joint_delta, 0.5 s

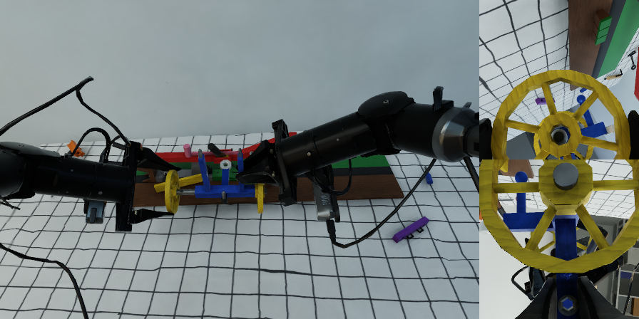R joints 25 101 -72 74 53 68, 321 37 196, 8 88 -48, -99 1 -15, 12. L joints 9 91 -51 -67 61 -29, 330 169 149, 29 -75 -59, 89 -2 46, 75. Camera -9 26 550, 72 3 -70, 0 -100 -5

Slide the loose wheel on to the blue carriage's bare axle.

R500499501501500495488 L463495509484472481490
